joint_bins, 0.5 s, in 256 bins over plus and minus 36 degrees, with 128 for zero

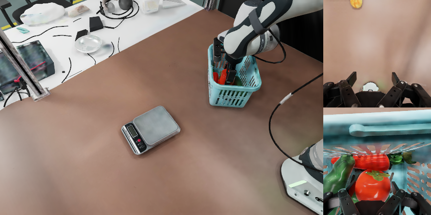R joints -10 15 -8 -140 6 156 -64, 463 -676 51, 1 0 -100, 64 -77 0, 88. L joints -4 -5 5 -94 -1 83 -9, 496 547 479, -10 -2 -99, 19 -98 0, 88. Camera 149 2 739, 45 -40 -80, -66 -75 0

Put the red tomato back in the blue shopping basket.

125 77 129 139 113 67 139 255 128 128 128 128 128 128 128 255
